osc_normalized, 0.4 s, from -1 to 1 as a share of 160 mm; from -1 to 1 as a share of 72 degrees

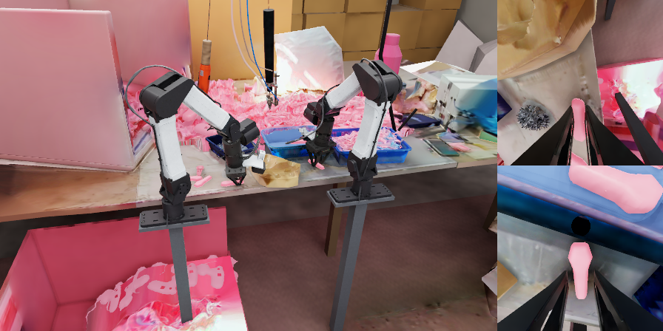R 229 -242 15, 12 5 -99, 34 -94 0, 36. L 147 81 22, 21 -16 -96, -96 17 -24, 18. Camera -950 274 727, 85 -18 -50, -20 -98 0

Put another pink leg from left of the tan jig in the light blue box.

[0.000, 0.000, 0.000, 0.000, 0.000, 0.000, 0.34, 0.002, -0.001, -0.002, 0.002, 0.001, -0.001, 1.00]
